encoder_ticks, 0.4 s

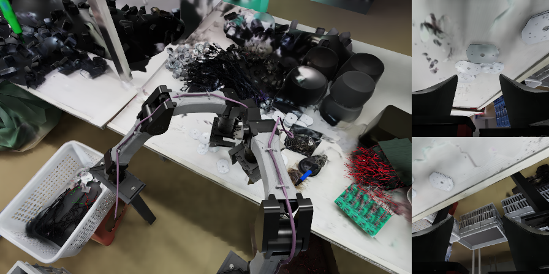R joints 38 105 92 -75 6 60, 255 -93 144, 11 -5 -99, -38 -93 1, 86. L joints -35 134 115 -74 -2 30, 353 95 55, -2 5 -100, -90 -43 -1, 74. Camera -92 -187 908, 43 31 -85, 59 -81 0
2484,3241,3099,1199,2120,2735,86,1654,3570,3353,1211,2026,2390,74

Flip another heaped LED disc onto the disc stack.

2472,3218,3091,1193,2125,2705,87,1646,3587,3338,1237,2029,2400,74
